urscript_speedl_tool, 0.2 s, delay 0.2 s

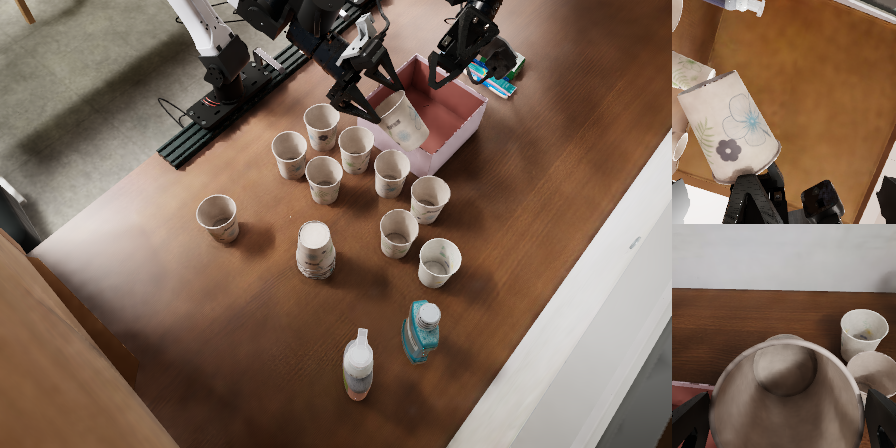R 83 634 552, 75 42 -50, -57 4 -82, 71. L 192 622 615, -45 2 -89, 29 -94 -17, 91. Camera 871, 0 89 46, 100 0 0

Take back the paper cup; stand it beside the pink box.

speedl(in_tool([-0.057, 0.088, -0.045, -0.21, -0.36, 0.21]), a=5) # right
rq_move(81) # right
speedl(in_tool([0.000, 0.000, 0.000, 0.00, 0.00, 1.38]), a=5) # left
rq_move(10) # left
